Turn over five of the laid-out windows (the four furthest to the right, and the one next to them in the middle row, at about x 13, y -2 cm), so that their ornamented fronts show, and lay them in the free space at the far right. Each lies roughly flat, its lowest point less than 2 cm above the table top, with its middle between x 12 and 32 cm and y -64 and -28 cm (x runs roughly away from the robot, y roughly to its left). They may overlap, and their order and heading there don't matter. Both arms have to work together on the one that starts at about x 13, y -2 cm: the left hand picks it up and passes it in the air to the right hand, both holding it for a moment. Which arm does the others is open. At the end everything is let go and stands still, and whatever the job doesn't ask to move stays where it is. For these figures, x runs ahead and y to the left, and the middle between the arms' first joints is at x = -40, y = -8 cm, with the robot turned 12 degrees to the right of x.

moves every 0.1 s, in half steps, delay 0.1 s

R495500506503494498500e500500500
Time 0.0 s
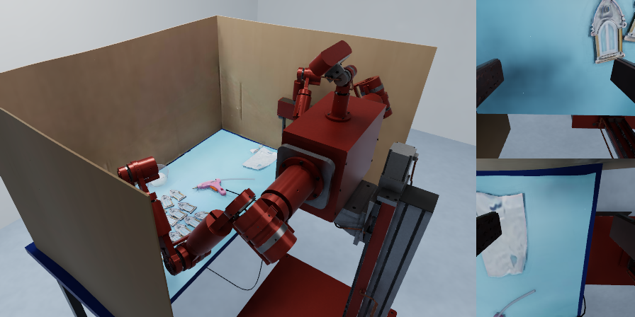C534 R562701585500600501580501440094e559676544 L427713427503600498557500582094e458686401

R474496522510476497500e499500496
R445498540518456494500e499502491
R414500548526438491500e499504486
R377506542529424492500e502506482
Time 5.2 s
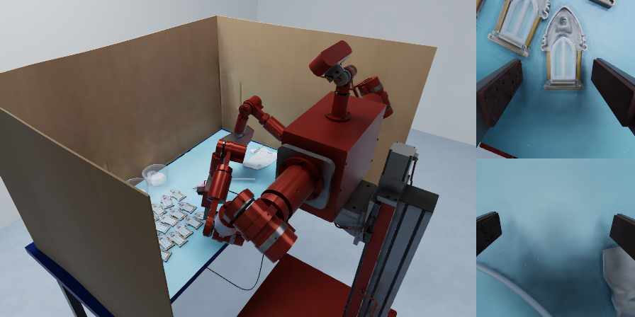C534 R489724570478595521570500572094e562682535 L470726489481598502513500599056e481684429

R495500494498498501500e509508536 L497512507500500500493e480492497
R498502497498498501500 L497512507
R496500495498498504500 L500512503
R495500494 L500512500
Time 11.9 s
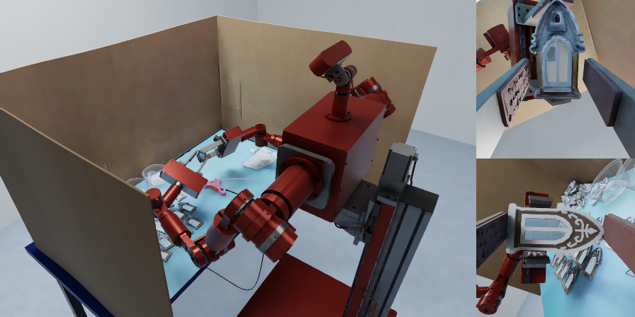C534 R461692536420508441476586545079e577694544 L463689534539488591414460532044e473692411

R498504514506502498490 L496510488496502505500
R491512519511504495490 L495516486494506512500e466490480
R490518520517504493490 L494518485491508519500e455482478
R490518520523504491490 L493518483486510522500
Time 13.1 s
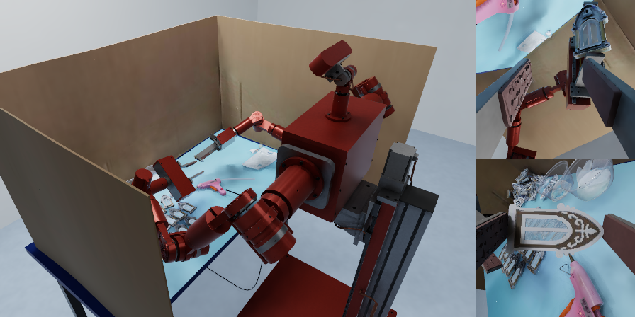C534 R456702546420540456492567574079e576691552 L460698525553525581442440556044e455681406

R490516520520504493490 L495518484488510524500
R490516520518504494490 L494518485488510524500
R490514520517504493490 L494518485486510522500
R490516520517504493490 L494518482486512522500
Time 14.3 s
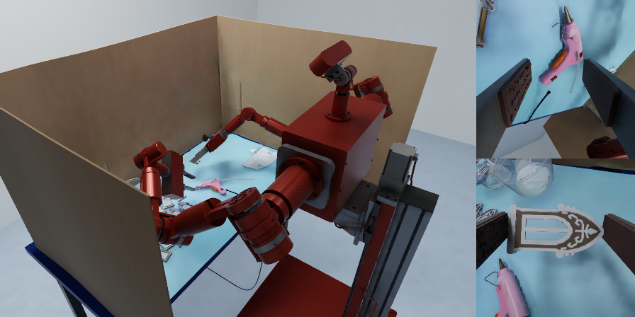C534 R450714561426565484508532594079e569684556 L455711514542574553494444583044e446665411

R490516520514502495490 L494520485488512524500
R490516520514502495490 L495518484488512524500
R490516517512504496490 L495518484486510522500
R490516517512504496490 L494518485486512522500
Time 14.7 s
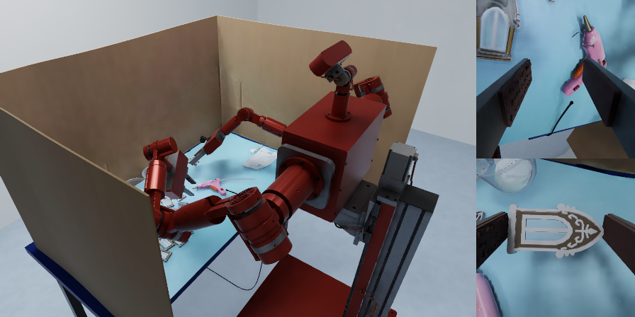C534 R448717565428569492511522597079e567682557 L454715510531585542510453588044e445662414

R490516517511502495490 L494520485488512524500
R490516517509502496490 L495518484489510523500e516506518
R493508510 L497512490494506512500e518514514
R494510509506500498490 L500512493493506510500
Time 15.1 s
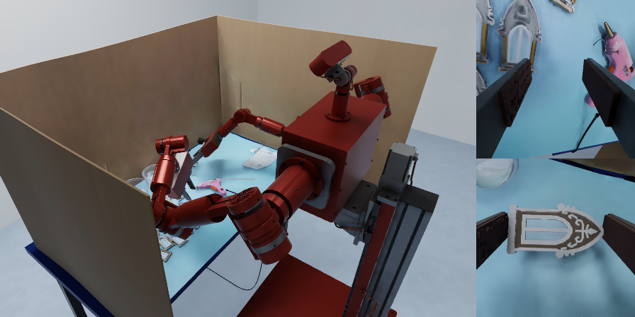C534 R446721569430572499513514598079e564680556 L453718507519593532524464590044e447660418

R494514512508502497490 L499516488489508515500
R495510511506502498490 L497514490491508514500
R494510509504500499490 L497512490492506513500e519516513
R494512509506500498490 L499514491492506513500e523522515
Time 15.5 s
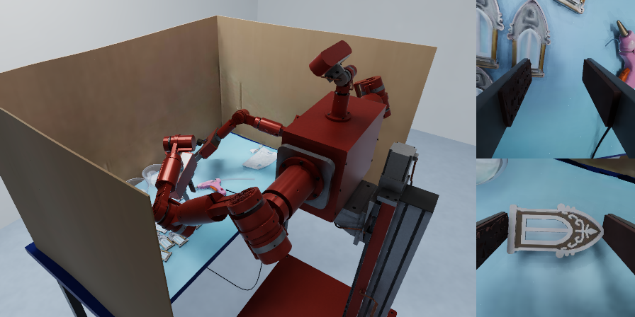C534 R445723571432573503514510598079e563678556 L452720506511596526532472591044e449661421

R494510509506502498490 L501516492494508512500
R496506508 L503510493496506508500
R496506505503500498490 L500510493494506509500
R496510505 L499512491492506513500e522514516
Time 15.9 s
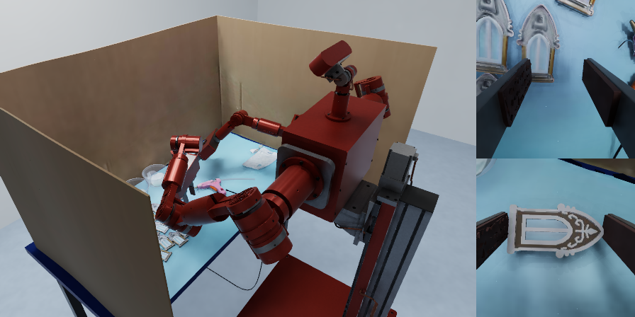C534 R444725572433574505515507599079e562677556 L452722505505597522537478590044e451663423

R496506505504500499490e495498489 L497512492493506510500e526518516
R498504504e496500488 L501510494495504506500
R498504501 L500506497496502505500
R500504503502502499490 L500508497496504505500
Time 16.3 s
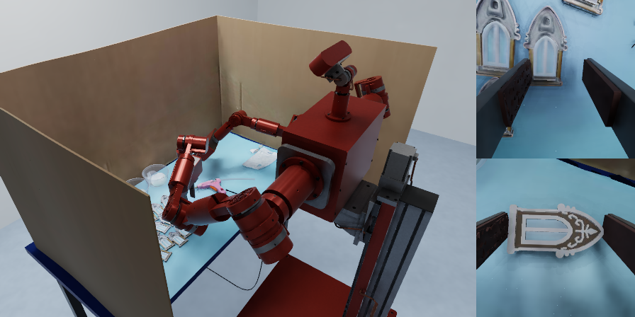C534 R443726574433574508515503599079e561676555 L451724504497598517542485590044e455665426

R500504503 L502508496496504505500
R498504501 L499506496496502505500e516514505
R498504501 L499506496496502505500e519516506
R498504504 L502508496498504504500
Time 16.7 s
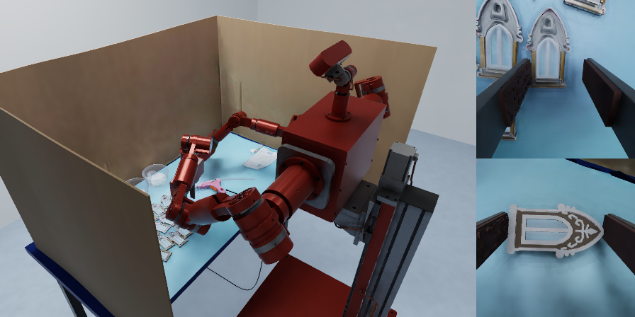C534 R443727574434575509516503599079e560676554 L451725503493599515544489589044e457666427

R498504504503500500490 L500508497498504504500
R498504501 L499508496496502505500
R500504500 L500508497496504505500
R498504501 L500508497496504505500
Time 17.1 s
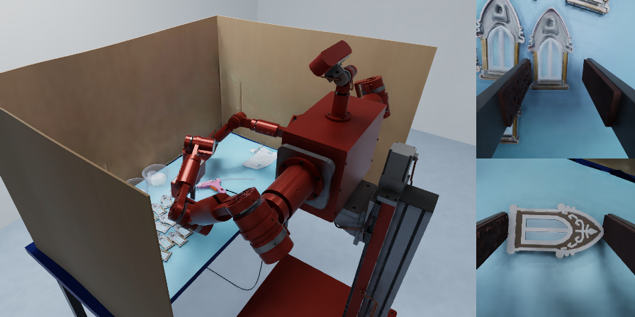C534 R443728575434574510516502599079e560676554 L451726503490599513546493588044e459667428

R498504501 L500506497496504505500e516512505
L502506496e516514505
R498502501 L500506497498502501500
R498504501 L500508497497502502500
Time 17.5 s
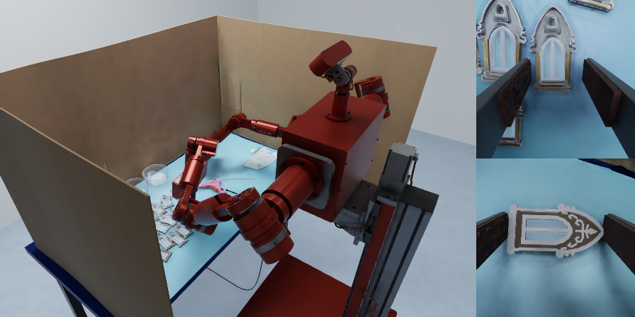C534 R443730575434575510516502599079e560676554 L451727502487598512548496588044e461669429

L502506499
R500502500 L502504499498502504500
R501504502 L500506497496504505500
L500506497
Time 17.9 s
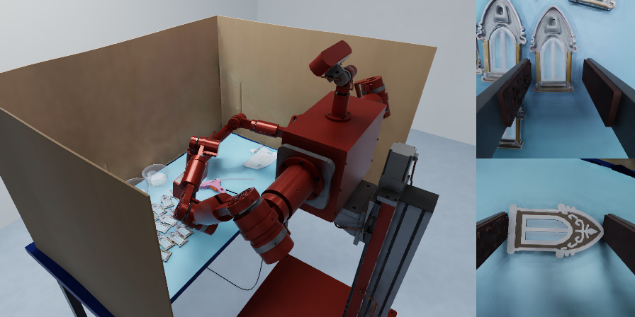C534 R443730575434575510516501599079e560676554 L451727502485598510549498587044e462669430

R500504500 L502506499e510512500
R500504500 L502506499e513514501
L503506498
R498500501502500499516 L502506499
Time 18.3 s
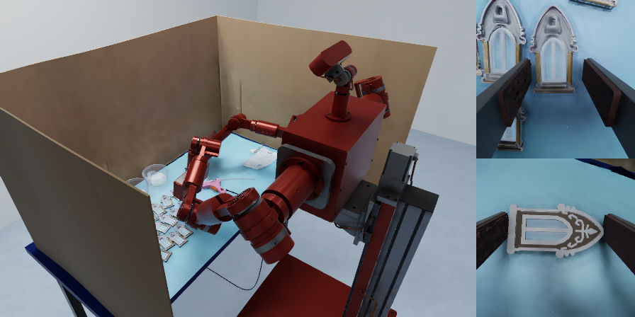C534 R443730575434574510516501599079e560676554 L450728502484598510549500587044e464670430

R498500501502500499516 L502508499
R500502497500500500506 L502506499
hold
hold
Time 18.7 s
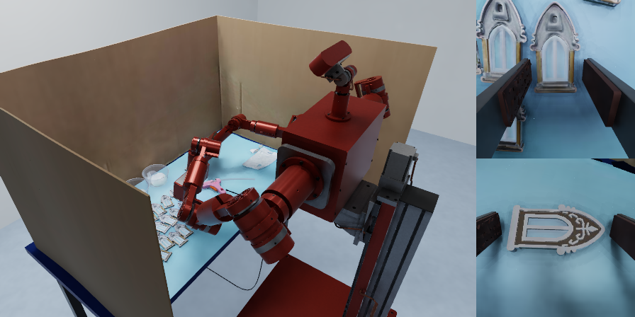C534 R443731575434575510516501599094e560676554 L451728502484598509549500587044e464670430

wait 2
R500490500 L497502500
R500482500 L494504502
R500480500 L497508502
R500480500 L500512500
R502490499 L500512500
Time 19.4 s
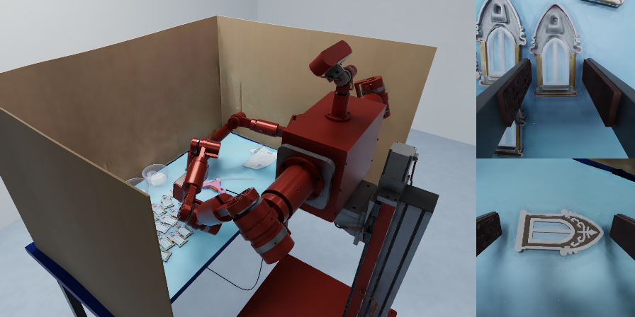C534 R443728574434575510516501599094e560675554 L450730502484598509549500587044e464670430

R502498496497500500500 L500512500
R503500493 L500508500500498500482
R504500495497500500500 L500504500500498500482
R505500494496500498500 L501500502500500500491
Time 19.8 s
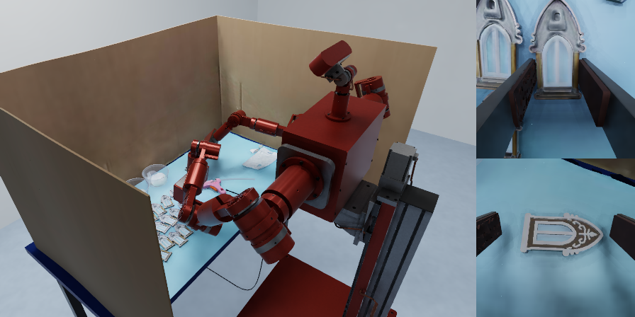C534 R443726573435575509515501599094e560675554 L450732502484598509549500587035e464671430

R505500494 L500500500500500500491
R507492490492498499500 L500492500503500498491
R508484484489498498500 L502482499504498495490
R508482484489500498500 L504478505508492484490
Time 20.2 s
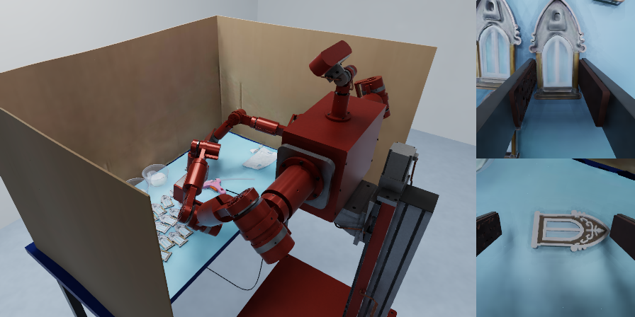C534 R444725571435576505515506599094e560675555 L450731502485598510549498587035e464671430

R510482483489500498500 L507476513514488472490
R511480482488498497500 L507476517516486471490
R513480481485498496500 L508476521516486471490
R513480481483500497500 L508476521518486470490
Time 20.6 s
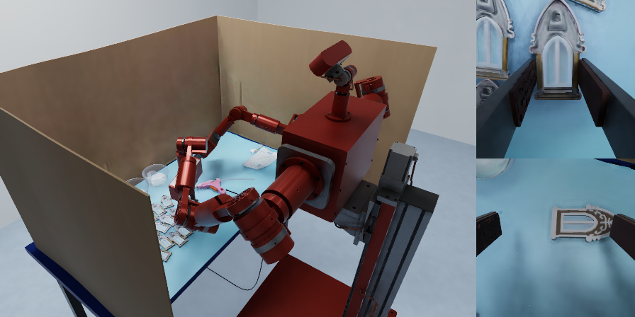C534 R447722567437578497514515598094e560675555 L452726505502598519539481590035e461670427

R512480479483500497500 L508474521518486470490e476492480
R512480479482498496500 L511476522516486471490e473492480
R511480482480498497500 L508474521516486471490
R510480480479500498500 L508474521517486468490
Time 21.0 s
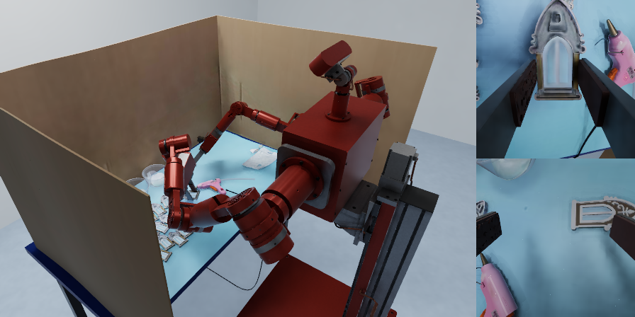C534 R450717562439578486513528595094e560674557 L454720510521592533523462590034e458670424

R512480479479502498500e499498496 L508476521518486470490
R512480479480500500500e501502494 L510476520516486471490
R514482478480500500500 L510476520515486469490
R512480479478502501500 L509474523518486470490e493508483
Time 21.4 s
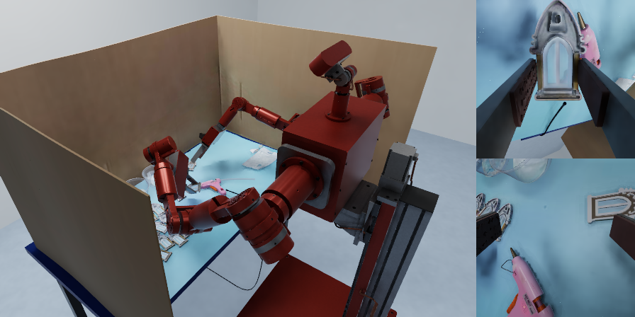C534 R452712559440575474515542589094e560673557 L456715515537580547503448586034e457672421

R512480479477502502500 L509474523516486471490e493510480
R515480479476502505500 L507476520516486471490
R513480481475502506500 L508474521518486470490
R512480479476502508500 L508474521517486468490
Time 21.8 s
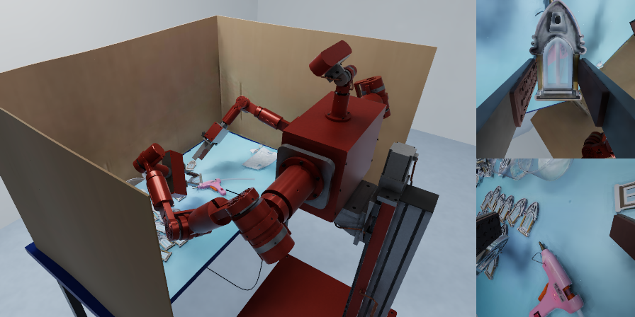C534 R455707553437568462514558580094e562675557 L458709519548563561481440578034e457674418

R512480479478502511500 L510474520515486469490
R512482479478502514500 L510474520516486471490
R512480479476502515500 L508476521518486470490
R512480479479502518500 L508476521518486470490e513520488
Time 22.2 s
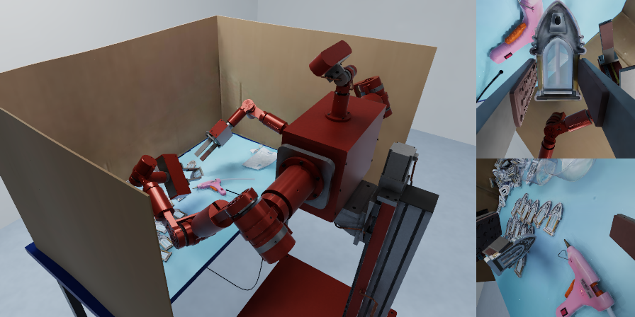C534 R457703549431554452509572568094e566681554 L459703524553543573459438567034e461679417

R512480479480500520500 L508474521516486471490e513520488
R514482478480500520500 L508474521515488469490
R513480481479500522500 L508474521518488470490
R513480481482498523500 L508474519518486470490
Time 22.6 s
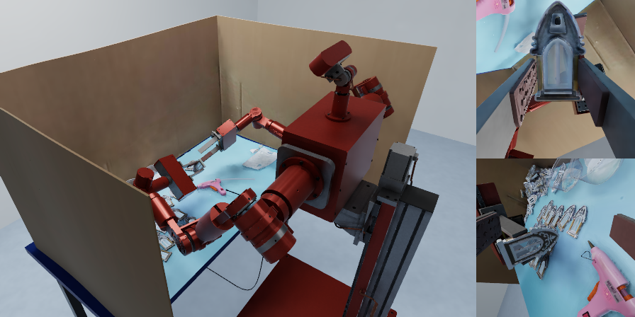C534 R460698545424535445498583556094e571687549 L461698528552521583439442554034e465684415

R510480480485498523500 L508474519515486469490
R510480483485498521500 L507476517515486469490
R509482486487498519500 L506478515518486470490e527524490
R506484488489498515500 L504482512514488475490e518518487
